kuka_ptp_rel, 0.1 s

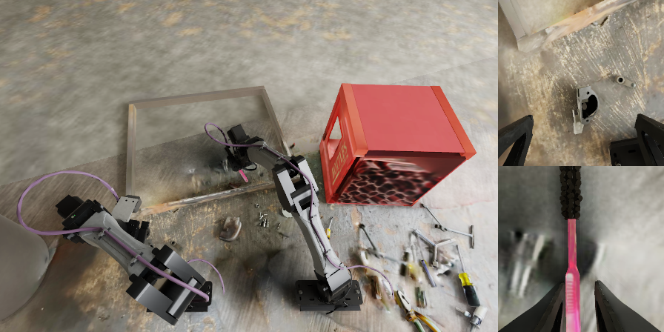R joints 30 143 114 -37 1 2, 498 55 14, 37 19 -91, 47 -88 1, 25. L joints 56 66 55 -72 18 65, 151 363 165, 33 -7 -94, -17 -98 1, 89. Camera -135 32 929, 56 -2 -83, -1 -100 2

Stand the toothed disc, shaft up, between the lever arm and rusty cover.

R: PTP_REL {A1 -0.17, A2 -1.50, A3 0.99, A4 -3.44, A5 -0.12, A6 -0.30}
R: GRIP(25.9)
L: GRIP(89.6)
